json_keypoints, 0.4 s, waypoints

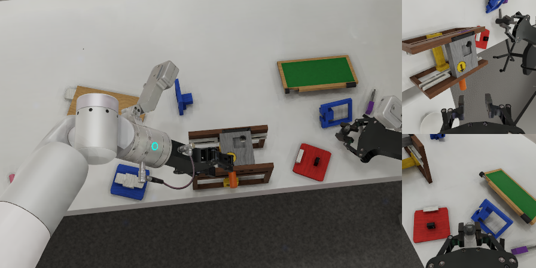R 582 -238 55, 54 65 -54, 81 -57 13, 17. L 507 25 153, -3 -67 -74, -10 -74 67, 33. Camera 193 89 1060, 38 -5 -92, -12 -99 0
{"right": {"points": [517.1, -315.6, 120.2, 567.1, -227.8, 52.9, 596.7, -248.5, 57.8]}, "left": {"points": [510.7, 105.2, 242.2, 503.9, 5.7, 170.5, 509.2, 44.5, 135.4]}}

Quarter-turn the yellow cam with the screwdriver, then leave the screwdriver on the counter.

{"right": {"points": [501.1, -298.7, 119.0, 562.1, -213.4, 59.7, 578.2, -221.1, 68.6]}, "left": {"points": [502.3, 34.5, 292.3, 503.9, -51.7, 204.7, 522.2, -8.7, 179.0]}}
